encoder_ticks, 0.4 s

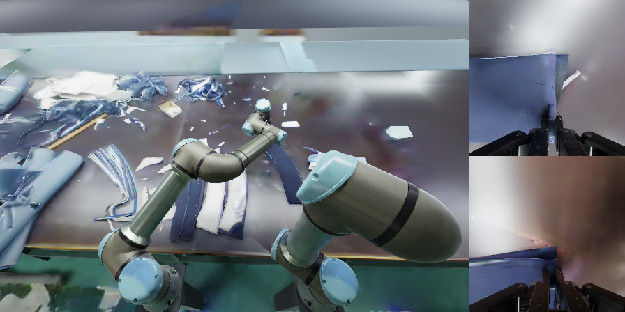R joints 52 -90 139 -130 -78 -127, 365 -346 33, 1 26 -96, -100 3 0, 9. L joints 51 -23 36 -125 -85 20, 848 -179 40, 34 -15 -93, 81 56 20, 9. Camera -93 1 915, 65 2 -76, 1 -100 -2
2636,1028,3625,566,1164,602,9,2631,1789,2460,626,1076,2279,9

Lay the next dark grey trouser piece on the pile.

2636,1029,3625,565,1163,601,0,2630,1791,2461,626,1076,2279,0
